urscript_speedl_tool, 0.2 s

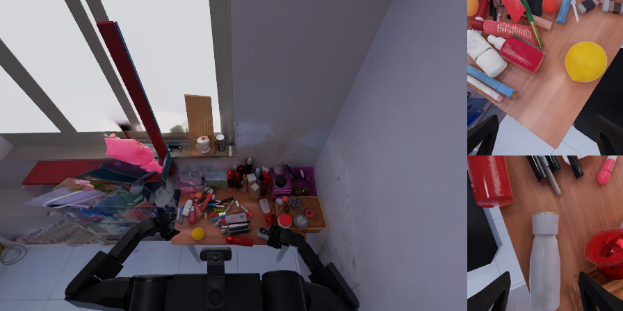R 174 1156 387, -32 88 34, 32 -24 92, 61. L -348 1108 429, 47 82 33, 57 0 -82, 85. Camera 1241, -2 77 64, 100 2 0

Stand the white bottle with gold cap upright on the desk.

speedl(in_tool([-0.006, -0.002, 0.018, 0.00, -0.12, 0.01]), a=5) # right
rq_move(100) # right
speedl(in_tool([0.000, 0.000, 0.000, 0.00, 0.00, 0.00]), a=5) # left
rq_move(35) # left
